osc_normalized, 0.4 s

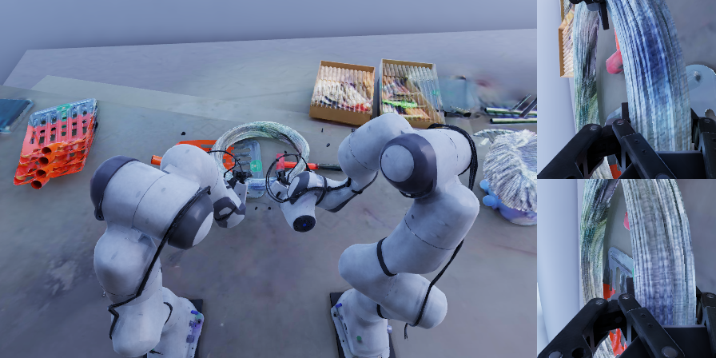R 487 -68 100, 85 16 -51, -49 -12 -86, 48. L 478 56 103, 66 -55 -52, -51 18 -84, 50. Camera -188 -17 1093, 56 -1 -83, -4 -100 -2

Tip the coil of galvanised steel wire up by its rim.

[0.032, -0.006, 0.075, 0.011, 0.051, -0.006, 0.69, 0.038, -0.015, 0.082, 0.005, 0.053, -0.001, 0.77]
